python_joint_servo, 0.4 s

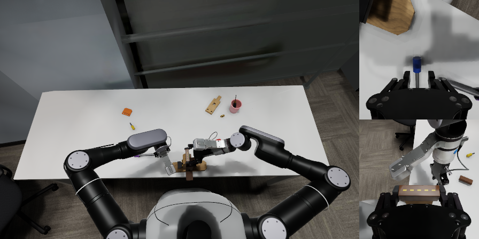R joints 87 63 -91 -123 67 26 34, 304 -1 253, -1 82 -57, 100 2 0, 57. L joints -98 36 120 -105 3 2 -66, 371 133 63, 4 1 -100, -39 92 0, 27. Camera 59 29 1159, 43 0 -90, -5 -100 -2
right.servo_j([1.516, 1.094, -1.582, -2.150, 1.166, 0.446, 0.594])
right.gripper.move(0.057)
left.servo_j([-1.716, 0.626, 2.086, -1.840, 0.049, 0.031, -1.150])
left.gripper.move(0.027)

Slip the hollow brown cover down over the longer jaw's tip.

right.gripper.move(0.017)
left.servo_j([-1.737, 0.572, 2.155, -1.805, 0.002, 0.034, -1.092])
left.gripper.move(0.028)
